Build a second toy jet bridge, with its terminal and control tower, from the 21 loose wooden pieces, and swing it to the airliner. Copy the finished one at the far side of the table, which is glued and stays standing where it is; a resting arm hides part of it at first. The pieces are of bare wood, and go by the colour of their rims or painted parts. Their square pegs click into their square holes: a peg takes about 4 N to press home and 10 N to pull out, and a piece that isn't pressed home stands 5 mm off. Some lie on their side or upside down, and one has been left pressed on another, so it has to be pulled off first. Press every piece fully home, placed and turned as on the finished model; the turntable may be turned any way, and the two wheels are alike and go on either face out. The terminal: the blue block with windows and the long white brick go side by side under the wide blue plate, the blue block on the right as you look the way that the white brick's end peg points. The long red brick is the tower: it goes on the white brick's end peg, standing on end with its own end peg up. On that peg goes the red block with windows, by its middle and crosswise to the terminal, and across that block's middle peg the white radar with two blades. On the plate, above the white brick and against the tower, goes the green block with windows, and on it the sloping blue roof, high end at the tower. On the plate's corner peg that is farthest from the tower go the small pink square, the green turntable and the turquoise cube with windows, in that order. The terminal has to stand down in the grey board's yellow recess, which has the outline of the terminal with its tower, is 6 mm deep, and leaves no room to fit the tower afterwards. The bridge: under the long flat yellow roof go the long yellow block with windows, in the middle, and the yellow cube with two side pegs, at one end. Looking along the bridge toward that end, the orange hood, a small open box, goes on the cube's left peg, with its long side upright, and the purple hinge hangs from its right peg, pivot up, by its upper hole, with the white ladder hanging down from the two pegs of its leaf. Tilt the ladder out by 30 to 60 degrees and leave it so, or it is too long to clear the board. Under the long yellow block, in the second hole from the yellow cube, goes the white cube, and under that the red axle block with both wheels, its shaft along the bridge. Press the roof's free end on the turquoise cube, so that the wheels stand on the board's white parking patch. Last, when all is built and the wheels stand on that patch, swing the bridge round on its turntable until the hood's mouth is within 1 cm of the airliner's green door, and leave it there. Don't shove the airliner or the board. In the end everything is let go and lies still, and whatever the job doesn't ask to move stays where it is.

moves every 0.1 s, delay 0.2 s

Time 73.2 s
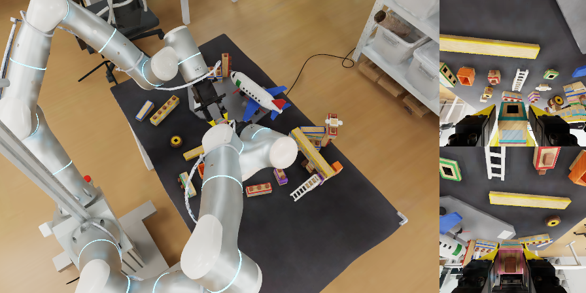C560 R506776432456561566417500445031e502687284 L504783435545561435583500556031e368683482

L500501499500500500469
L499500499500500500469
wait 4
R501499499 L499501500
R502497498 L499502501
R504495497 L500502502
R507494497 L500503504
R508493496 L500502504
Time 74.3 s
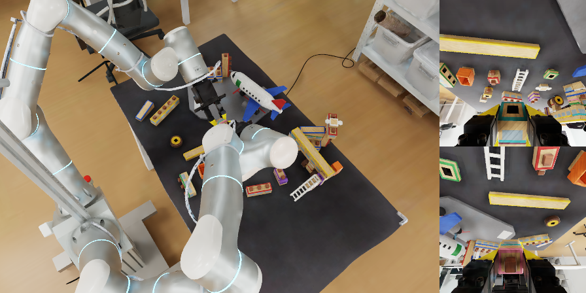C560 R505776432456561566417500444031e502687283 L503783434544561434583500556031e368683483

R509492495 L500502504
R510490492 L500502504
R511488490 L500503505
R511489490 L499505507
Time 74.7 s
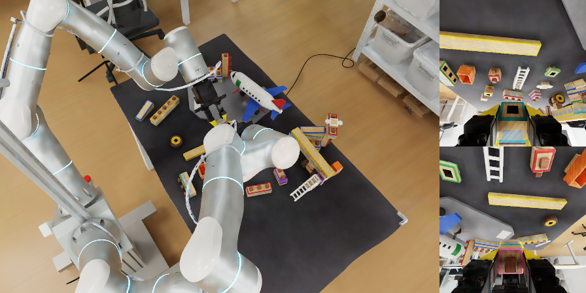C560 R506775430455561565417499444031e501686281 L504781433544560434584499555031e369683482

R512490491 L499507510
R511492494 L498509513
R508495497 L498507511
R503500498 L500502504
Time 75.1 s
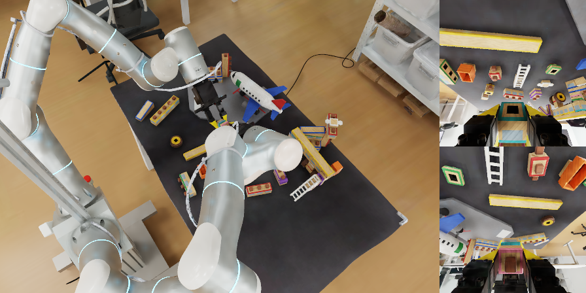C560 R508772428455561566417500444031e501685279 L504782433544561434583499555031e369683482

R502501499
R502501499
hold
hold
